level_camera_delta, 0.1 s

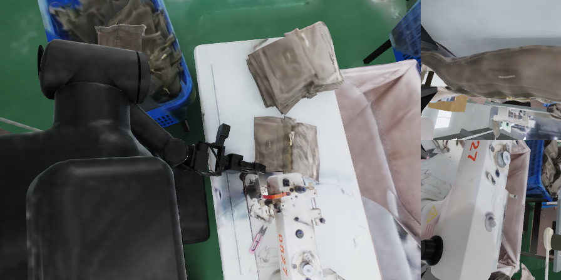R 140 619 -354, 77 57 30, 38 -1 -93, 107. L 164 796 45, 93 31 -18, 32 -95 5, 43. Camera 834, 0 98 18, 100 0 0

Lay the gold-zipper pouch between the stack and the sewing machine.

L500500500500500500502
